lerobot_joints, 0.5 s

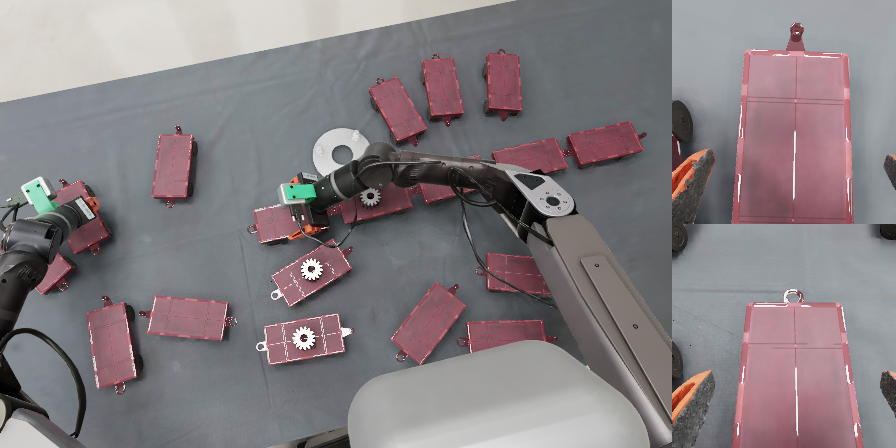R joints 21 171 -111 15 -38 -46, 506 99 74, 1 76 -65, 100 -2 0, 90. L joints -24 133 -120 29 44 -45, 623 534 71, 54 17 -82, 29 -96 0, 95. Camera 214 82 923, 28 -8 -96, -26 -97 0
{"right_j1.pos": 20.7, "right_j2.pos": 171.4, "right_j3.pos": -110.9, "right_j4.pos": 14.6, "right_j5.pos": -38.0, "right_j6.pos": -45.6, "right_grip.pos": 91, "left_j1.pos": -23.9, "left_j2.pos": 133.4, "left_j3.pos": -119.9, "left_j4.pos": 29.1, "left_j5.pos": 43.8, "left_j6.pos": -45.3, "left_grip.pos": 96}

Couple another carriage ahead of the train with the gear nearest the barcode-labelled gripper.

{"right_j1.pos": 17.2, "right_j2.pos": 174.7, "right_j3.pos": -116.7, "right_j4.pos": 15.0, "right_j5.pos": -36.7, "right_j6.pos": -49.8, "right_grip.pos": 91, "left_j1.pos": -20.4, "left_j2.pos": 135.3, "left_j3.pos": -124.3, "left_j4.pos": 29.1, "left_j5.pos": 39.4, "left_j6.pos": -44.0, "left_grip.pos": 91}
